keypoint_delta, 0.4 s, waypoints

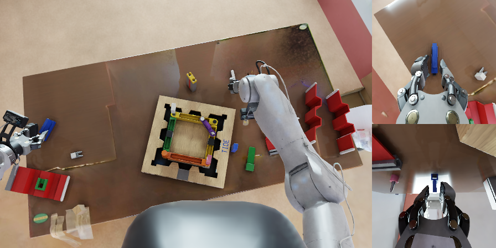R 196 964 438, -7 89 45, -99 -1 -14, 25. L -528 962 252, 27 69 67, 93 0 -37, 26. Camera 1005, 0 96 28, 100 0 0

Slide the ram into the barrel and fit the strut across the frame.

R500500500474499497525500503 L500500500476500509523500490
